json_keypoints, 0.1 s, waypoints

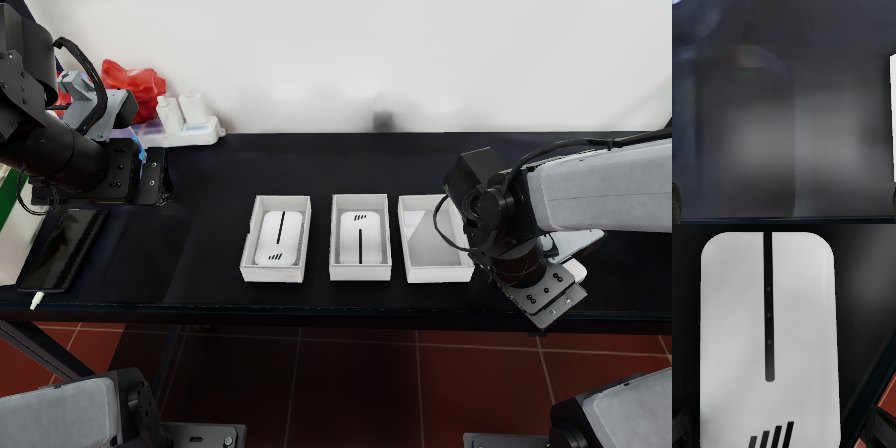R 223 -234 18, 23 -42 -88, -85 -52 3, 84. L 264 282 157, 48 1 -88, 0 -100 -1, 97. Camera -94 -8 519, 65 6 -76, 4 -100 -4
{"right": {"points": [195.5, -182.7, 123.2, 267.4, -206.4, 16.5, 178.5, -260.8, 19.5]}, "left": {"points": [206.7, 281.1, 262.7, 264.3, 223.4, 156.8, 263.7, 340.7, 157.6]}}

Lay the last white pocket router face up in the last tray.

{"right": {"points": [195.7, -185.1, 113.8, 270.3, -210.2, 9.0, 180.7, -265.4, 11.3]}, "left": {"points": [206.7, 281.3, 262.8, 263.9, 222.7, 157.0, 263.9, 340.9, 157.6]}}
